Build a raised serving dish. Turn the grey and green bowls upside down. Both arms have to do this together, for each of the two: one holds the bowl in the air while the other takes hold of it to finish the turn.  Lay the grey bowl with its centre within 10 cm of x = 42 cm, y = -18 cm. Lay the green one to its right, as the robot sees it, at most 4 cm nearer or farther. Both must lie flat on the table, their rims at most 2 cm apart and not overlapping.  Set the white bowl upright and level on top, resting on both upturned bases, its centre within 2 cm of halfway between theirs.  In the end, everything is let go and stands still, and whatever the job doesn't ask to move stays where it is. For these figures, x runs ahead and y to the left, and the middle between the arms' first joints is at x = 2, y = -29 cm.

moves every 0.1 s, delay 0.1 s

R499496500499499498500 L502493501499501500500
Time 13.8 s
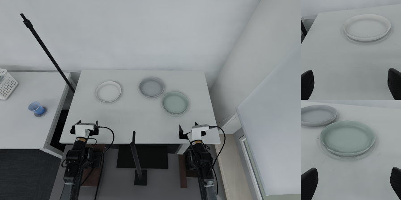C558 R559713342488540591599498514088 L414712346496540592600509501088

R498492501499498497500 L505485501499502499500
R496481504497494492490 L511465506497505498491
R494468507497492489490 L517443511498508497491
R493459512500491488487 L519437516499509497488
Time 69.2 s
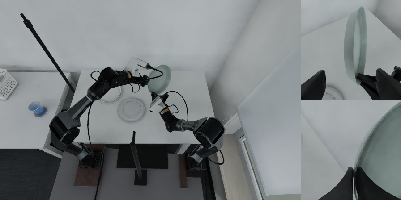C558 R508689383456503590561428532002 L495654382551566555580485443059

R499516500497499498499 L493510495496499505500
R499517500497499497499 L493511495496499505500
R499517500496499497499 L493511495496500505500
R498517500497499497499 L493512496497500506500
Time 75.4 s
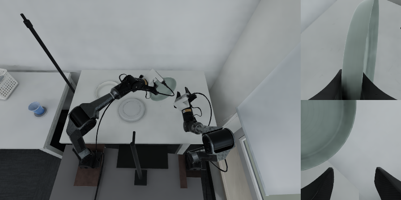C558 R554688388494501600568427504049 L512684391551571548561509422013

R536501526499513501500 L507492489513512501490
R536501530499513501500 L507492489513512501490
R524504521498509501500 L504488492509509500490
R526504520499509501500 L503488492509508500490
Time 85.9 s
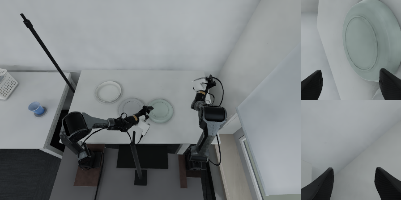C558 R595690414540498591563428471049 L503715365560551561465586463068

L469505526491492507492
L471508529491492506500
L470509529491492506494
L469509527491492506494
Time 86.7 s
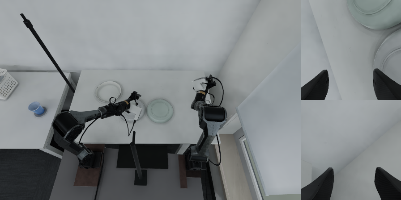C558 R595690414540498591563428471049 L483711388543561567469579448051

L463508519490492504494
L462508517490492505494
L462509515490493505500
L461508513490492505495
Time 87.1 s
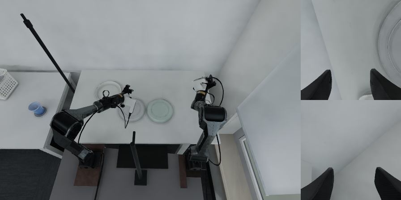C558 R595690414540498591563428471049 L473710396535564568472577442045

L459508511489492504495
L458509510489491503500
L457508507489491503495
L458508505489491502495
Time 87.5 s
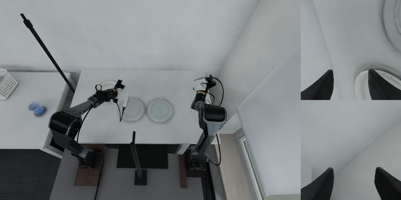C558 R595690414540498591563428471049 L459708402526568568476573436040

L458508504489491502500
L457508501488491502495
L458509498487491502495
L462511495487492501500
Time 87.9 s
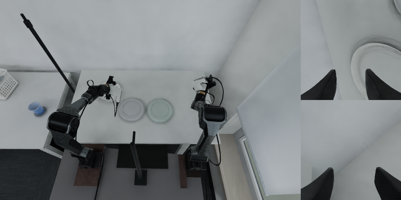C558 R595690414540498591563428471049 L445706407517572567482569430033

L475513492489495500500
L480514490489496500500
L482514490488496500500
L484513489488496499500
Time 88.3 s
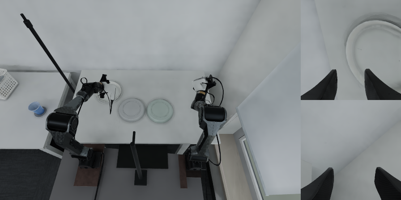C558 R595690414540498591563428471049 L435705408511576565486565426032

L485513489489497499500
L488515489489497499500
L491515489490498499500
L494515489490498499500
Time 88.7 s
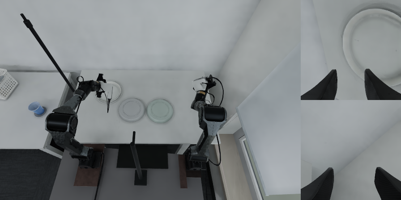C558 R595690414540498591563428471049 L430705408508577563489563423032

L495512493493499499500
L496508498496500500500
L498509497496500500500
L500510496496500500500
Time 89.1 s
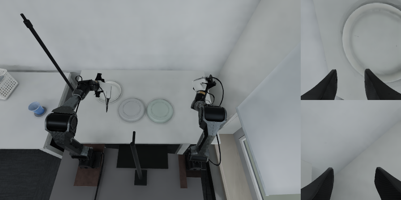C558 R595690414540498591563428471049 L428704408507577563489563423032

L501511495495500499500
L501512494495500499500
L501513494494500499500
L502513493494500499500
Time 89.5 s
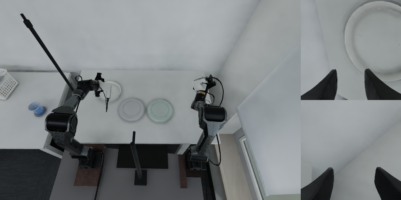C558 R595690414540498591563428471049 L428704409506577564488564424032

L502513493494500499500
L501513493494500499500
L501513493494500498500
L501513493494500498500
L502513493494500499500
L502513493494500498500
L502513493494499498500
L501522487491500499500
L501532480487499499500
L500544473483499499500
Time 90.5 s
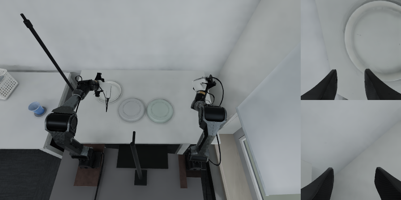C558 R595690414540498591563428471049 L428704408506577563489564424032

L499552467480499499500
L499558464478500499500
L500548469481500499500
L501549468480500499500
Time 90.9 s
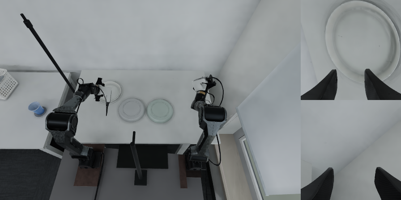C558 R595690414540498591563428471049 L427715402505584555489555417032

L500552465479500499500
L500557462477500499500
L501560466478500499500
L501559472481500499500
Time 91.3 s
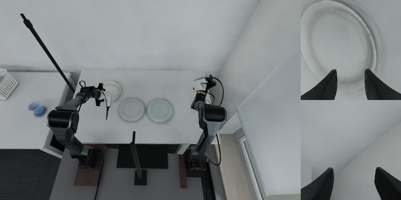C558 R595690414540498591563428471049 L426725397504589545488545411032

L502553480485500499500
L503546485488500498500
L503537485489500498500
L503531484489500498500
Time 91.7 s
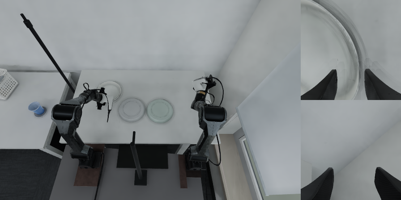C558 R595690414540498591563428471049 L426735397504591541488542410032

L503524481489500498485
L503519480489500498485
L503517480490500498476
L503517480490500498483
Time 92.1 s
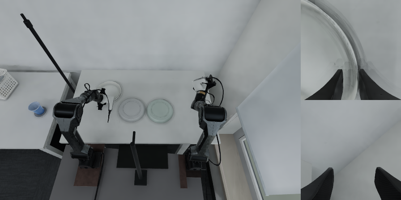C558 R595690414540498591563428471049 L426737397504591541488541410011

L503517480490500498500
L503517481490500498500
L503517481490500498500
L503517481490500499500
L503514481490500499498
L503510481490500498498
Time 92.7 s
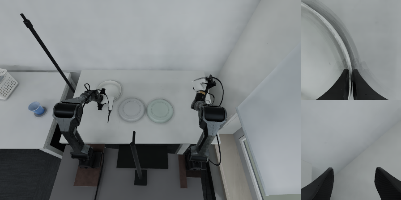C558 R595690414540498591563428471049 L426737397504591541489541409003

L503504481490500498498
L503499480490500498498
L507485479490501498498
L509474479492502499498
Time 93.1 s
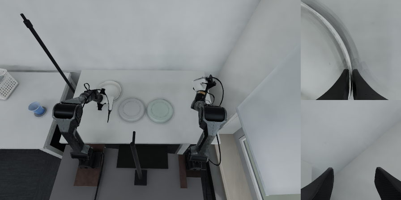C558 R595690414540498591563428471049 L426735396504592539489539409003

L521475479492505499498
L533482477492509499498
L533493477491508499498
L535497476491509500498
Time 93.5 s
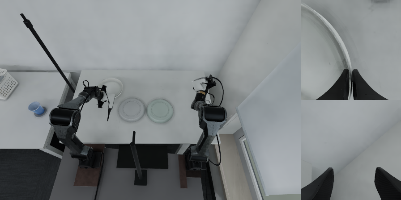C558 R595690414540498591563428471049 L433725394507592540482540410003

L538498476492510500498
L538499476492511500498
L539500474493511500498
L539501472493512501498
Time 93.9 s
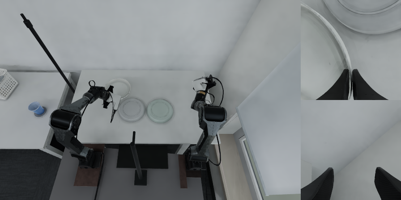C558 R595690414540498591563428471049 L445721391512591539472541413003

L538503472493512501498
L537506470492512502498
L537508468493512502498
L535508468493511502498
